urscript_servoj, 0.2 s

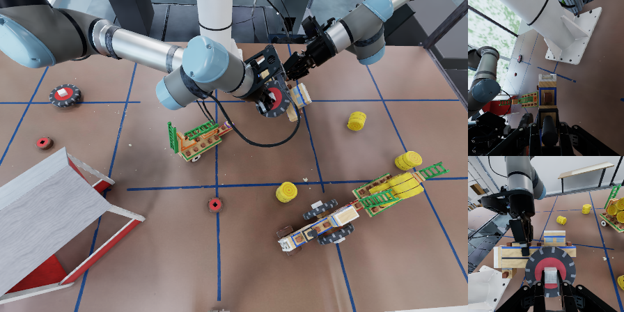R joints 34 -32 71 -47 142 -8, 391 162 236, -34 61 -72, 94 27 -22, 26. L joints -25 -84 -115 -164 -105 69, 294 217 214, 15 -73 -66, -33 59 -73, 32. Camera 803 5 700, -42 7 -90, 6 100 5
servoj([0.5864, -0.5504, 1.2407, -0.8242, 2.4847, -0.1437]) # right
rq_move(178) # right
servoj([-0.4393, -1.4709, -2.0141, -2.8695, -1.8316, 1.1986]) # left
rq_move(161) # left

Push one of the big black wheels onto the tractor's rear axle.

servoj([0.5812, -0.5459, 1.2299, -0.8172, 2.4797, -0.1425]) # right
rq_move(207) # right
rq_move(190) # left
